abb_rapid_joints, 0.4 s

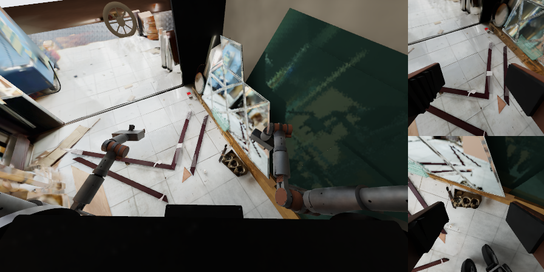R joints -80 102 116 -87 -22 75 30, 618 -371 526, 23 -20 -95, -66 -75 0, 72. L joints -81 -91 93 -101 13 46 -20, 665 439 592, 75 -2 -66, 0 -100 3, 72. Torso joints 395. Base. Camera 157 1 1339, 54 1 -84, 1 -100 0
T_ROB_R: MoveAbsJ [-80.1,101.7,115.9,-86.8,-21.9,75.4,30.2], vmax, fine, tool0;
T_ROB_R: g_MoveTo 71.9;
T_ROB_L: MoveAbsJ [-81.5,-91.2,92.7,-101.4,13.4,45.6,-20.4], vmax, fine, tool0;
T_ROB_L: g_MoveTo 72.0;
Set_torso [394.9];
Set_base [0.0,0.0,0.0];

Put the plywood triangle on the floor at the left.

T_ROB_L: g_MoveTo 71.3;
Set_torso [367.0];
Set_base [-0.2,-0.1,0.0];
